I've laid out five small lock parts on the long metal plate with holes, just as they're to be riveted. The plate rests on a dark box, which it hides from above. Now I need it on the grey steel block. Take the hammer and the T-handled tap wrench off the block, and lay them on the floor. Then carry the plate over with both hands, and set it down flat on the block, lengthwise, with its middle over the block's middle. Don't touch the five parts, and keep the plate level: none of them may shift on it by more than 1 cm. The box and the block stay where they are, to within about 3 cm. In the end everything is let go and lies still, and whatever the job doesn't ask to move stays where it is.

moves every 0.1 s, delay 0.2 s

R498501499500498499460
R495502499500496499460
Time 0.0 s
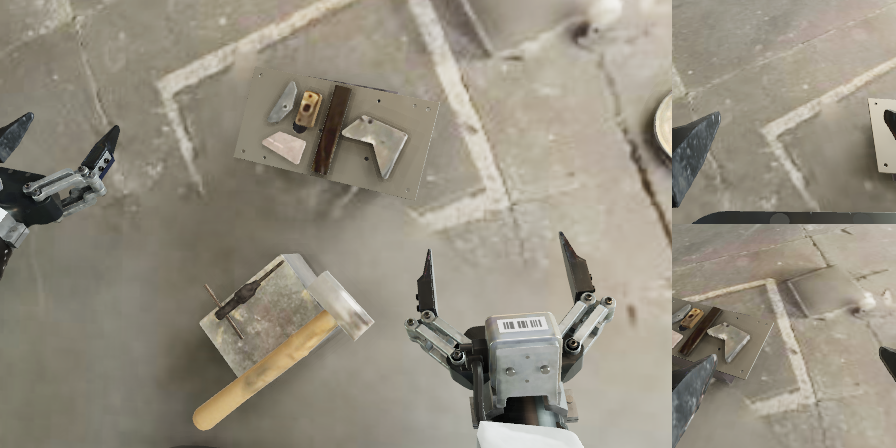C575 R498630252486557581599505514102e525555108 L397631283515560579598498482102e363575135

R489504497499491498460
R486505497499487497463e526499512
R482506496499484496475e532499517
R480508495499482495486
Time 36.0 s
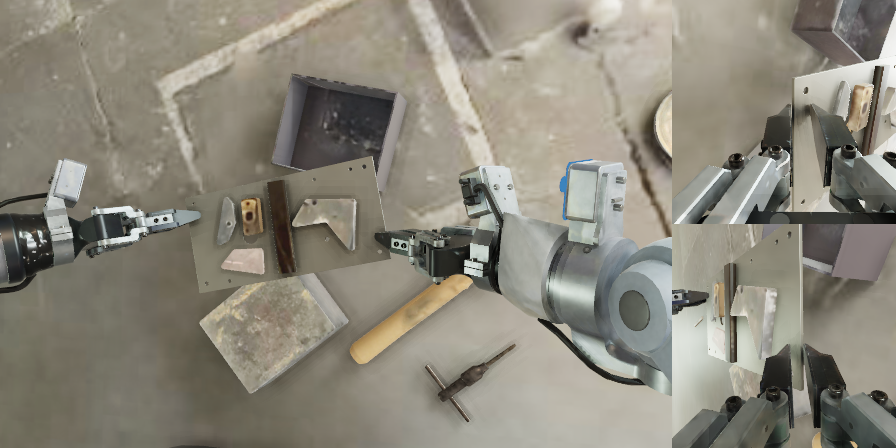C575 R469658250418556512557581514010e567558181 L415660257568571519569430517013e330522232

R495502490500491500491e500495519 L499498466500491499490
R495503490499493500491e501494520 L500499469498494499490
R496503490500492499491 L501499468498494498490
R495501490501490499491 L501498466500491498490
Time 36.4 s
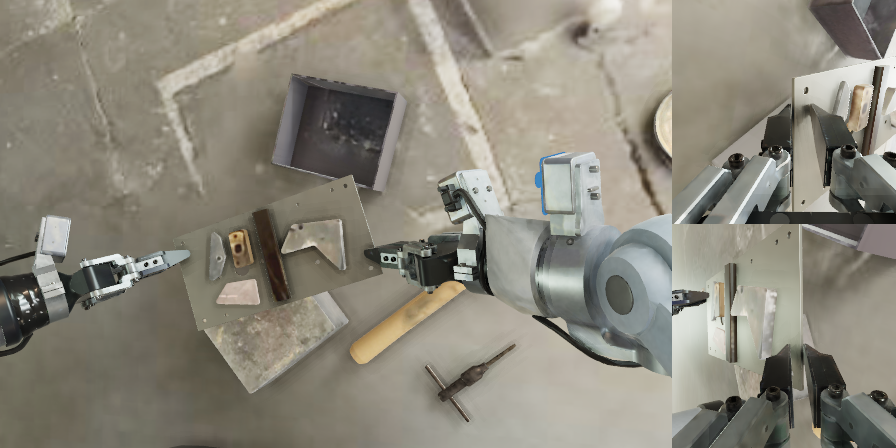C575 R466658246417556502555581520010e567558187 L412660246565571527567430525013e324524224

R495502490500492499491 L501499468499493498490e491508479
R494503489499493499491e498496517 L502499468498494499490e492509479
R492502490500491499491e496495522 L501498467500492499490
R495502492500493500491 L503498472499494498490
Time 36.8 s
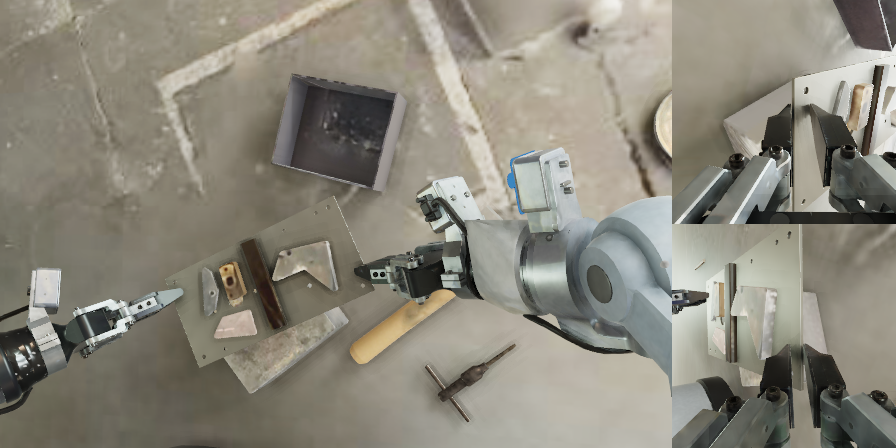C575 R463658242418556493553581526009e566557192 L410660236562571534563430532013e321527218

R495504492500493500491 L504500474498495498490
R494505492501492499491 L503501474500494499490
R493508490500492499491e493499520 L502505471500494499490
R494510490500494500491e493498520 L504506473499495498490e499516481
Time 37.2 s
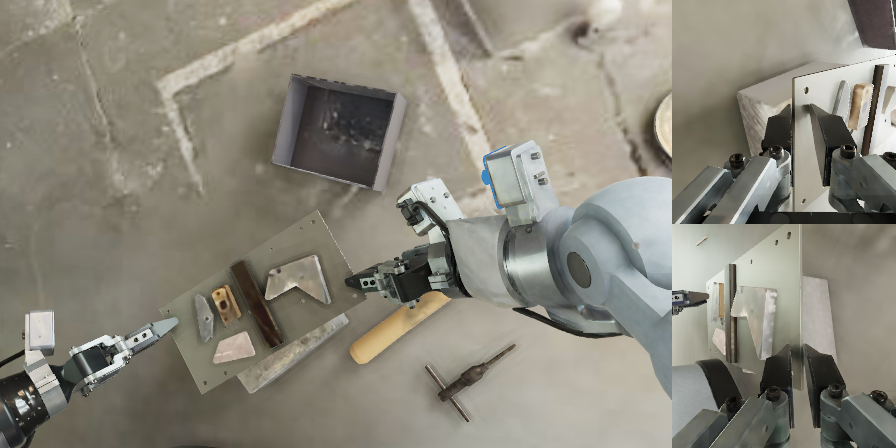C575 R461659239419556484549581532009e565557198 L408661227558571540560430539013e319531212

R498507496500497499491 L505504484499497498490e498511483
R498508498500498499491 L505505488
R498510499500498500491 L505507491500499499490
R499509499e494499513 L505505491
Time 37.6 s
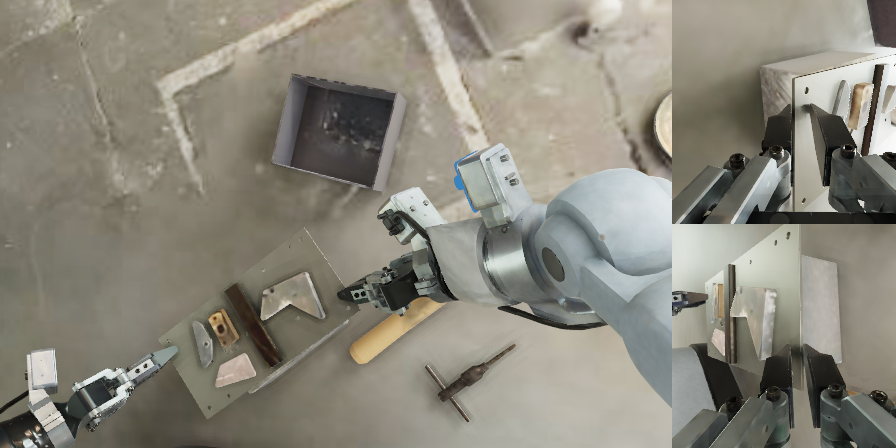C575 R458662235420556478547581535009e563556204 L407663219555571544556430544013e319536206

R500508499e496496513 L505505493e500508491
R501508501501499499491 L505505496e500507490
R500509500 L505506496
R500509501 L505506497
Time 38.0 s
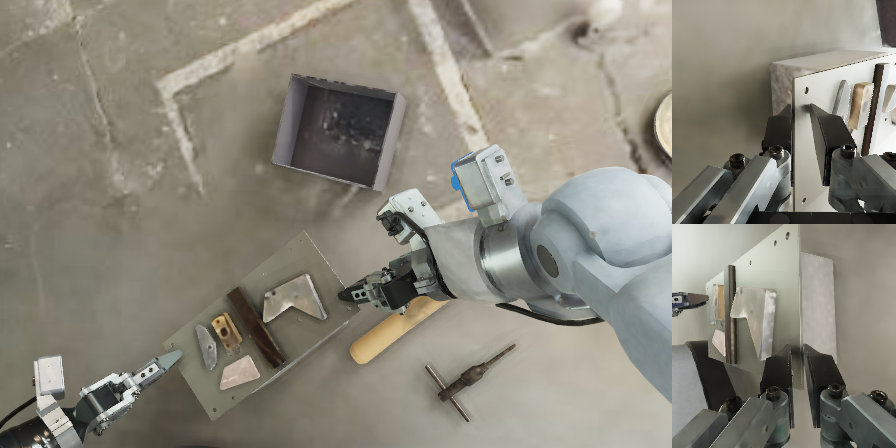C575 R458664235420556477546581535009e561556207 L407666218554571545556430544013e319538205

R501509500 L506506497
R501506500e497498508 L505503496
R501505499e497496509 L505502496e499504492
R501505500 L506501497e499504491
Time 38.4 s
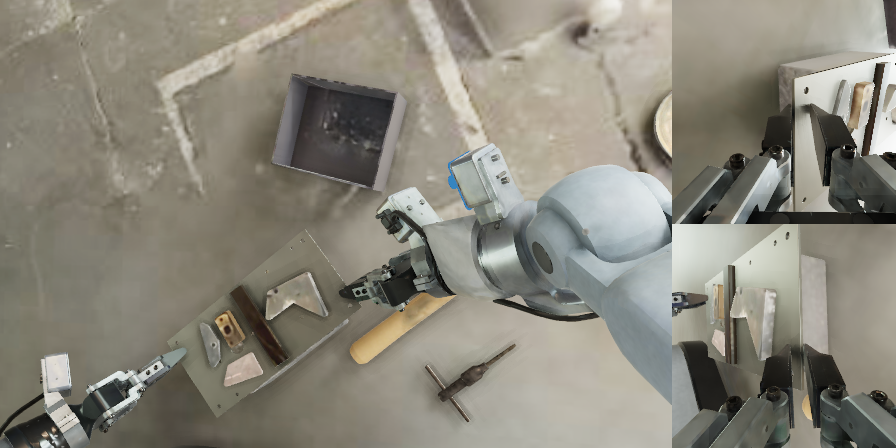C575 R457667235421556476546581536009e559558209 L407669218554571545556430544013e320541203

R500504500500500500526 L505500497500500499523
R500503500500500500526 L505500497500500499523
R501502499500500499521 L504500497500501499519
R505505500500500498506 L502500496500501499505
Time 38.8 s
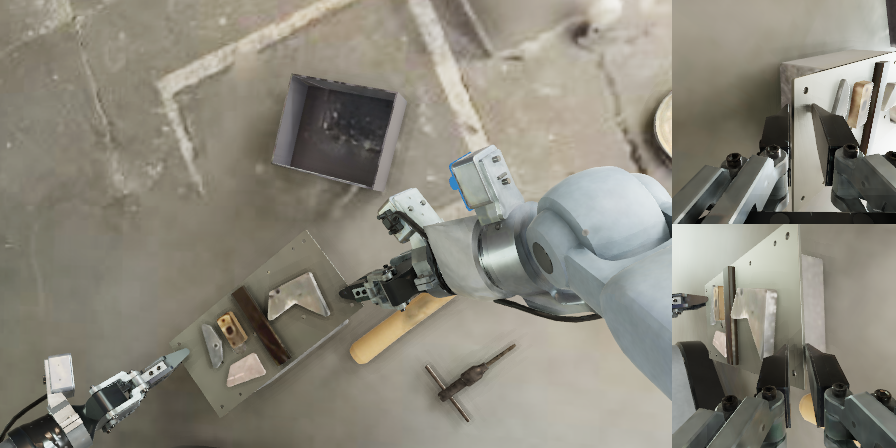C575 R457668235420555476546581536020e559557211 L407669218554571545555430544022e319541201

R506505500 L501500496
R507506501 L500501496
R506505500 L500501496
R506505500 L500501496
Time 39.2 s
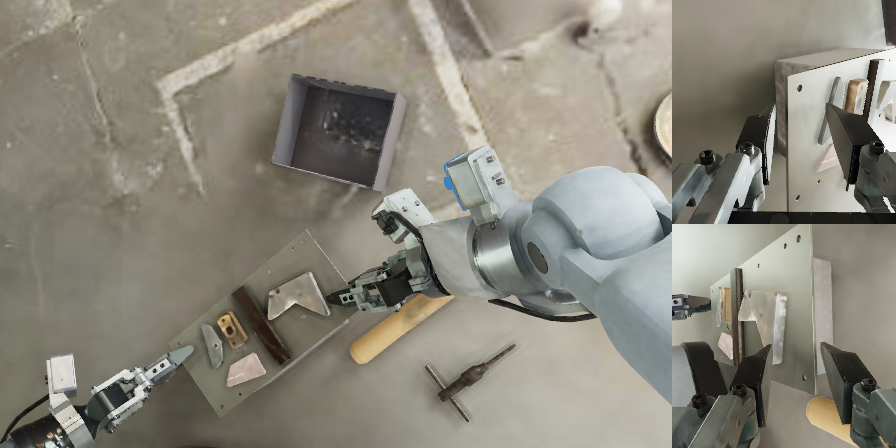C575 R456667235420555476545582536034e559557211 L408669218555570545555429544034e320542201

R506505500 L500501496
R507506501 L500501496
R507506501 L500501497
R506505500 L500501498
R505504500
R505504500
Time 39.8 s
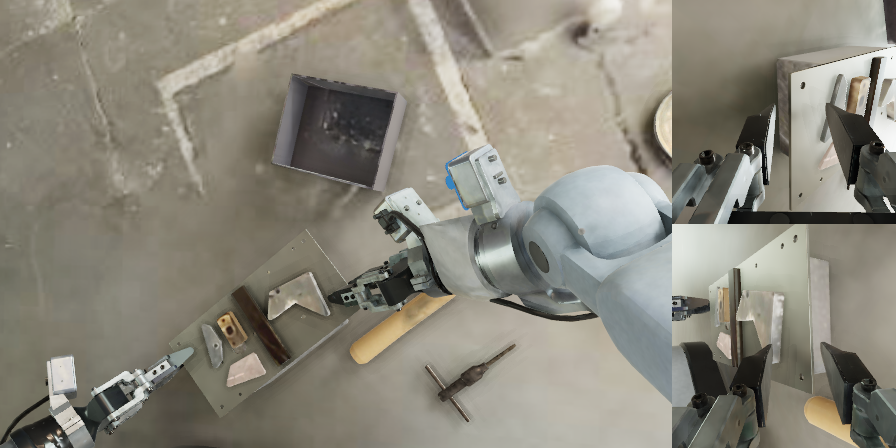C575 R456667235420555476545581536034e559557211 L408669217555570545555429544034e320542201

R505504500
R505504500
R505504500
R504504500
R502502500
R501501499
hold
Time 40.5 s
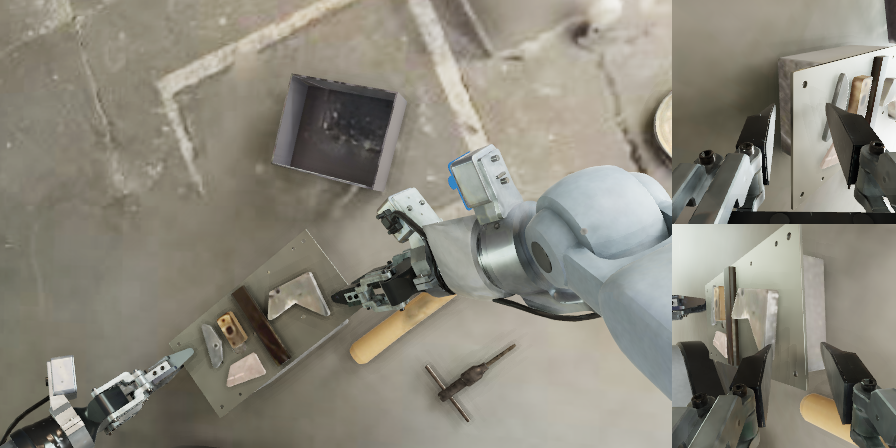C575 R457668235421556476546581536034e559557211 L408669217555570545555429544034e320542201

hold
R503499500 L499497498
R506496501 L497494497
R512490503 L492486494
R515484505 L488480493
R516475506 L487472491
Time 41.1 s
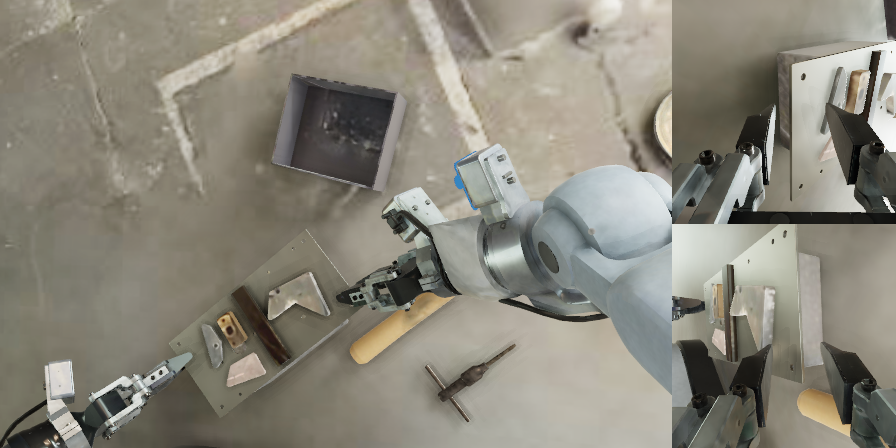C575 R459667235421556476547581536034e560555211 L408668216556570544555429544034e318540200

R514468506e518474502 L489467492e483467476
R510465506e518472502 L491465493e484465473
R509466505 L492465495
R505474502 L495473497
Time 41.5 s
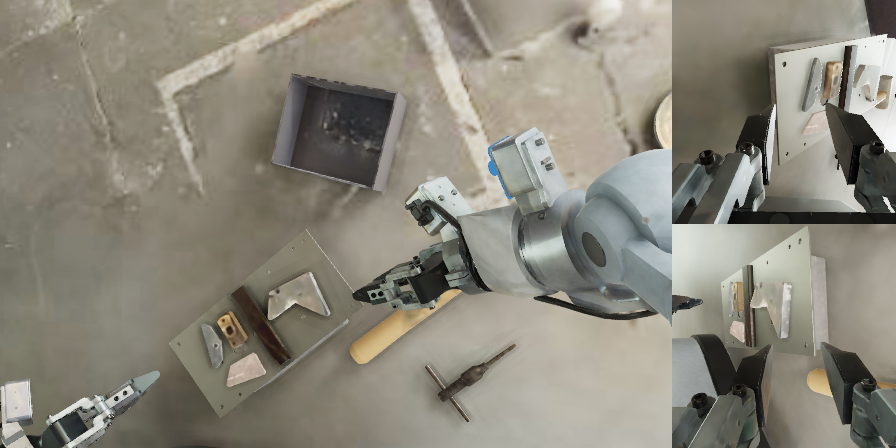C575 R466657237421556476547581536034e566548210 L403657212556570544555429543034e313530195

R502482502 L497482499
R500491501 L499491500
R500496502e501495504 L498497500
Re500496504
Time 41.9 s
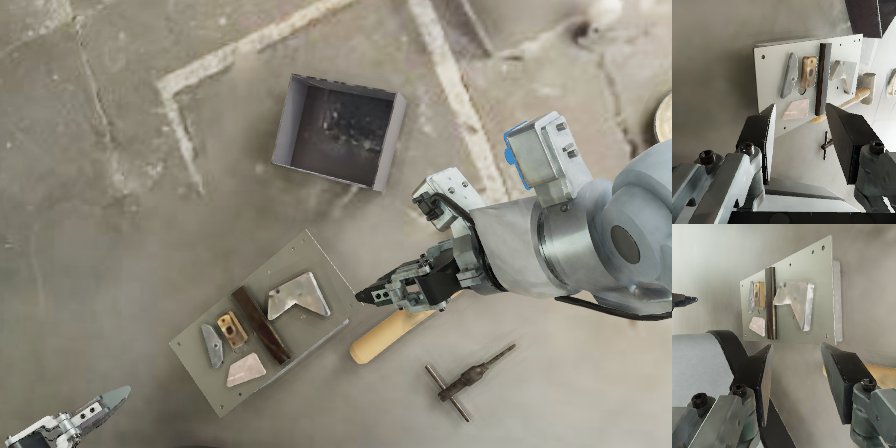C575 R468649238421556476547581536034e571541209 L401648210556570545555429544034e309521189

L498500501
L498500501
L498500501
L498500501
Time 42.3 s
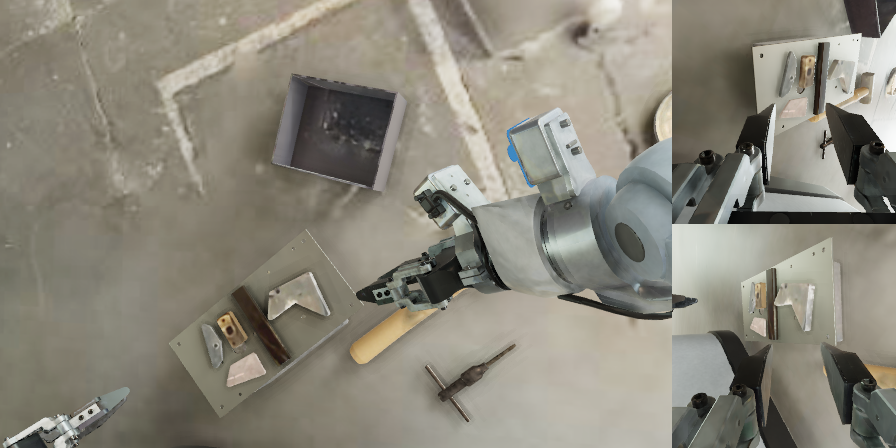C575 R469648238421556476547581536034e571540210 L401647210556570545555429544034e309520188

L498500501
hold
hold
hold
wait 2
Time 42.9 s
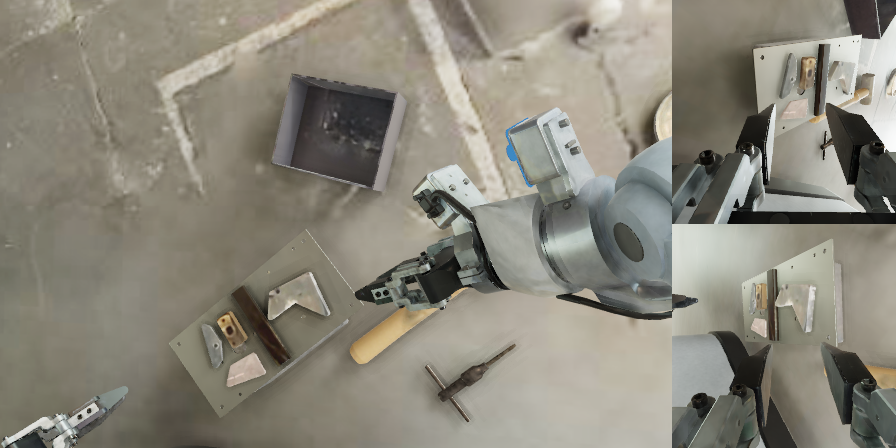C575 R468648238421556476546581536034e571540210 L401647211555570545555429544034e309520188

hold
hold
hold
hold
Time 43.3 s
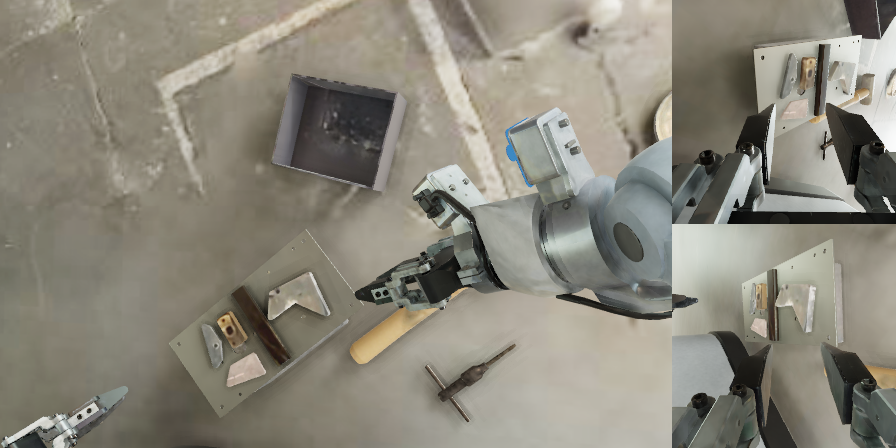C575 R468648238421556476546581536034e571540210 L401647211555570545555429544034e309520188

hold
hold
hold
hold
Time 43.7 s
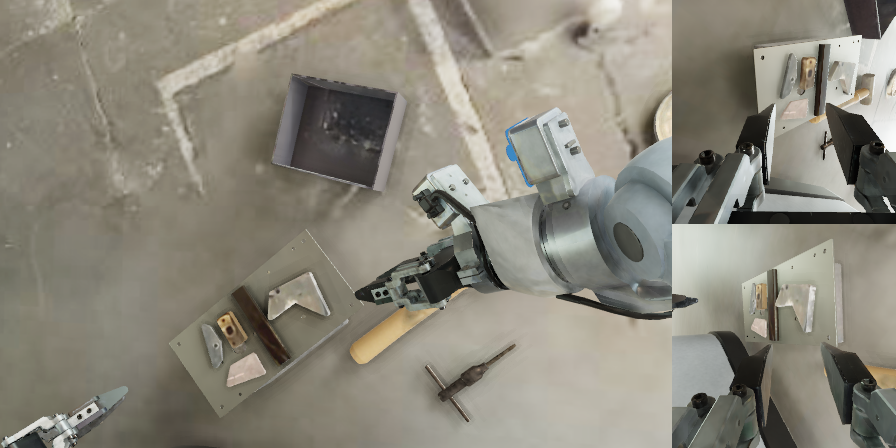C575 R468648238421556476546581536034e571540210 L401647211555570545555429544034e309520188

done
